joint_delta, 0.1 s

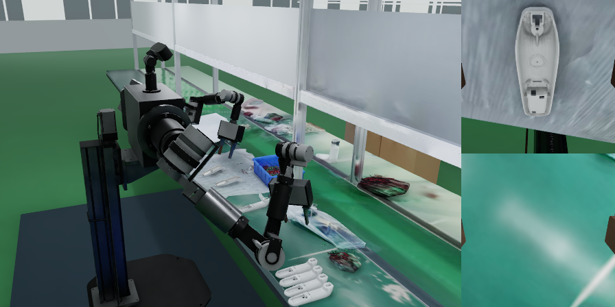R joints 136 -59 -94 -115 47 139 -15, 402 -467 81, 25 1 -97, 62 -77 15, 74. L joints -150 -68 160 -103 -84 101 -97, 412 270 84, -32 -12 -94, 34 -94 0, 74. Camera -337 -1654 842, 35 87 -34, 93 -38 0

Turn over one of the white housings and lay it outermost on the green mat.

L500500500500500500500497
